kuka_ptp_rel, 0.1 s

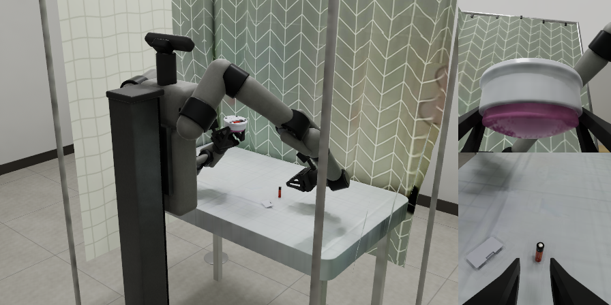R joints -46 40 -81 -42 60 -55 -79, 404 -188 78, -12 91 -40, 99 15 5, 28. L joints -5 43 -53 -106 75 -48 -79, 317 3 271, -4 -64 77, -100 8 1, 79. Camera -1063 -1126 824, 72 60 -34, 64 -77 0

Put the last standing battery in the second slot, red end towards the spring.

R: PTP_REL {A1 0.51, A2 -0.07, A3 0.08, A4 -0.01, A5 0.29, A6 0.30, A7 0.59}
R: GRIP(29.0)
L: GRIP(66.9)
